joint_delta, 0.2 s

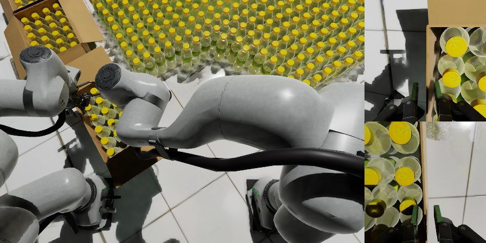R joints 42 16 20 -113 -12 128 37, 310 133 197, 7 -3 -100, 55 -83 6, 28. L joints 25 -33 -30 -161 -4 125 -32, 314 411 196, -12 21 -97, 58 -78 -24, 30. Camera 59 -45 929, 28 4 -96, 1 -100 -4

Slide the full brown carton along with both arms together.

R482411497478533465454505 L489439543562505368541503
